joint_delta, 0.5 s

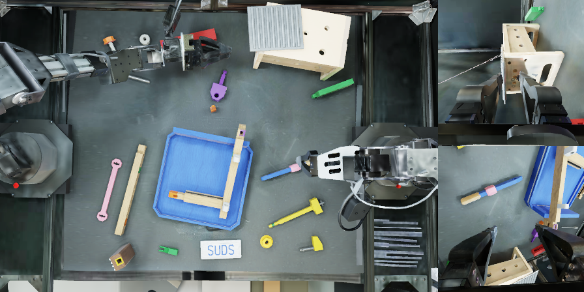R joints 1 -37 50 -1 53 -92, 3 -223 160, 1 39 -92, -8 92 39, 60. L joints 40 29 27 -142 56 70, 259 -31 123, 15 -99 -8, 0 8 -100, 23. Camera -4 -1 859, 5 -2 -100, 1 -100 2

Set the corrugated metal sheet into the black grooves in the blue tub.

L494507487471516506500
